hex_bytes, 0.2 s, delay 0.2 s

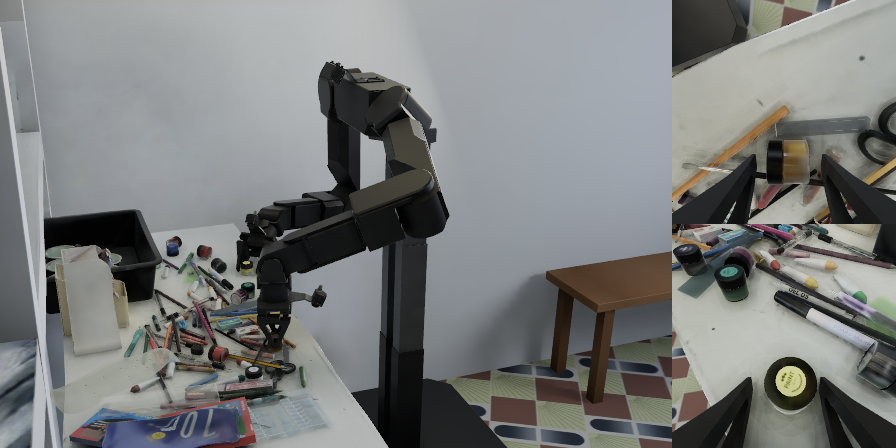R -225 793 1836, -30 50 -81, -94 1 35, 53. L -125 776 1439, 0 100 -1, 0 -1 -100, 51. Base. Camera 806, 0 34 94, 100 0 0

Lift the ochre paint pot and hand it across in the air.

8D58386FF7EA8657C366B800800800800800800CEA800800800
